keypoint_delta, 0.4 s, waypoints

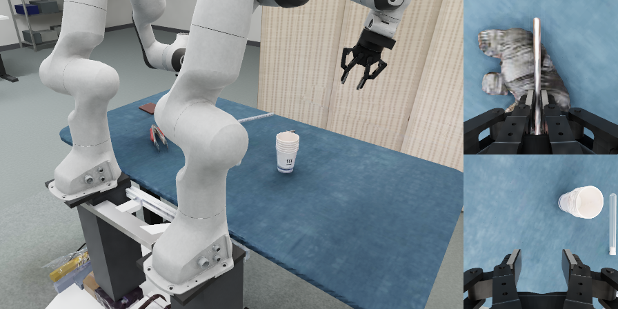R 368 354 1099, -30 95 3, -92 -30 25, 40. L -176 619 1484, 0 100 0, 5 0 -100, 6. Camera 664, 0 48 87, 100 0 0

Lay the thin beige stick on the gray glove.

R500500500496499501504502499 L503501506499499506500499495
